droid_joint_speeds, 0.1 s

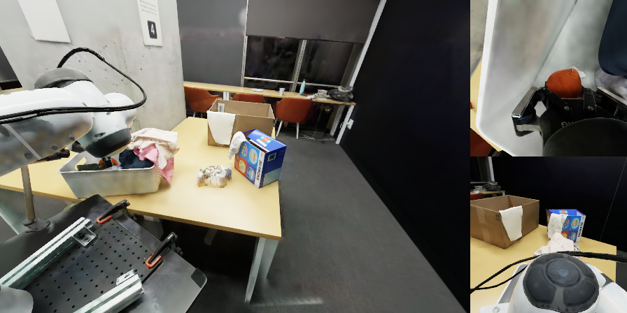R joints 0 80 58 -89 -80 134 -78, 466 538 56, 7 21 -98, -28 -93 -22, 69. Camera 161 -452 645, 73 44 -52, 55 -83 7

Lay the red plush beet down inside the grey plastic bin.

[0.02, -0.01, -0.03, 0.01, 0.02, 0.03, -0.01, 0.66]
